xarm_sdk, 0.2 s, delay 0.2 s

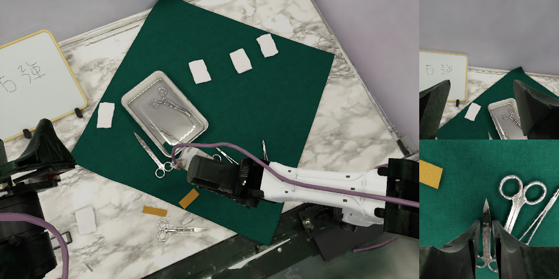R 193 -54 24, 25 24 -94, 69 -73 0, 19. L 358 222 372, 99 -8 12, -10 -97 24, 88. Camera 155 -2 774, 21 -9 -97, -40 -91 0
right.set_servo_cartesian([192.6, -53.9, 23.5, -180.0, -20.4, 43.3])
right.set_gripper_position(181)
left.set_servo_cartesian([358.2, 222.0, 371.9, 62.6, -74.6, 112.2])
left.set_gripper_position(850)

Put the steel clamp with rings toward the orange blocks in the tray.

right.set_servo_cartesian([189.2, -57.1, 15.3, -180.0, -18.7, 43.3])
right.set_gripper_position(184)
